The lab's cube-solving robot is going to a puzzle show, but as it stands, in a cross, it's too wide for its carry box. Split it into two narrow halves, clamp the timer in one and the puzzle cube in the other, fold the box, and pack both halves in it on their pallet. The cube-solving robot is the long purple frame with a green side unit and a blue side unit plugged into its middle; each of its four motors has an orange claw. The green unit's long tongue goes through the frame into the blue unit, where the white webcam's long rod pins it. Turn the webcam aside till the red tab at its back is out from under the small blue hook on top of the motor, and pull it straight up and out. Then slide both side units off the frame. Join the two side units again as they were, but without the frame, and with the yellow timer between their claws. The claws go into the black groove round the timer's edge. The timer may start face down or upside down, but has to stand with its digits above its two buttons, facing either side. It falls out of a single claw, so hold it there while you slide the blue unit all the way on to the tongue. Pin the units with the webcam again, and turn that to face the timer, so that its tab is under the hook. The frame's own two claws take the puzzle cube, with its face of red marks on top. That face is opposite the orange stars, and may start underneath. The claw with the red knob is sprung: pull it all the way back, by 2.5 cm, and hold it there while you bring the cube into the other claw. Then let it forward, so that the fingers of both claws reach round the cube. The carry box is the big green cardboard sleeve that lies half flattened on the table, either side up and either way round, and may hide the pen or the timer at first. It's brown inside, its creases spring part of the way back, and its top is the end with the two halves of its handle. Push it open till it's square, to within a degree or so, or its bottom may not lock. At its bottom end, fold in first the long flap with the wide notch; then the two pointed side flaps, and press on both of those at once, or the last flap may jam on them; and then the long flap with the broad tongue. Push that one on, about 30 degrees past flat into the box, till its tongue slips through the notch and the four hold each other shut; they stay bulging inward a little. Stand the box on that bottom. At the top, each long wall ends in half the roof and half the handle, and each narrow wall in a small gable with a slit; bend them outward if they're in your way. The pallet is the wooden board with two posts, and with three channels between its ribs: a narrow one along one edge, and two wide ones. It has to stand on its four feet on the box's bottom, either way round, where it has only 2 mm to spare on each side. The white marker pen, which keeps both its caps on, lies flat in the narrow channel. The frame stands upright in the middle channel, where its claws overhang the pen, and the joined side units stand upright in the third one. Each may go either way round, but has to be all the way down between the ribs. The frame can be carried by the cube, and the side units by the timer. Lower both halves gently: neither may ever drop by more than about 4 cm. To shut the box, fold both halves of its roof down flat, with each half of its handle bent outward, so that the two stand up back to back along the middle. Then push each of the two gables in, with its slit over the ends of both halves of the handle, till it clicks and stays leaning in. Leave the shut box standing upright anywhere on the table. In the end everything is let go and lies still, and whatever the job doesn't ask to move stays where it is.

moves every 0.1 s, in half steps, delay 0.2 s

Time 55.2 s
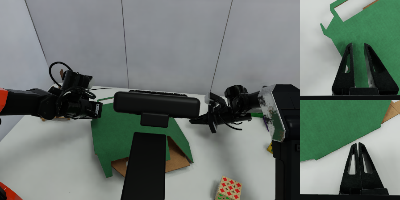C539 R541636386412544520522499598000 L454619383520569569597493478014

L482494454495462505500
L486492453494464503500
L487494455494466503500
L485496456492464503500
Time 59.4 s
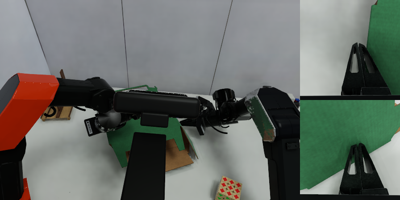C539 R532641389412543522523497597000 L462621367469576558589502545000

R490528483492494499500 L533508508
R488528483492494501500 L527510505
R486526482490496501500 L525510503
R486524482490496499500 L525508503
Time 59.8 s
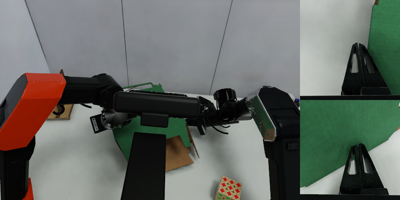C539 R533641389412543523523495597000 L466620368469575558589501545000

R484522482490494499500 L523508503
R484520482490494499500 L518508502
R486516486492496501500 L512506501
R486512488494496501500 L508504499
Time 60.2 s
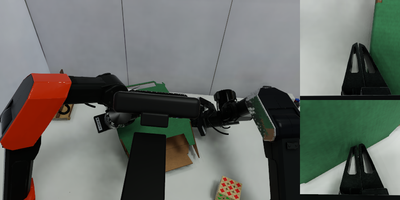C539 R533643389412543522523497597000 L469621369470576558589501545000

R489510489496496500500 L506504499
R489510489496496500500 L506504499
R488510487494496501500 L508504499
R489510489494496501500 L508504499
R489510489496496500500 L506504499
R489510489 L504504500
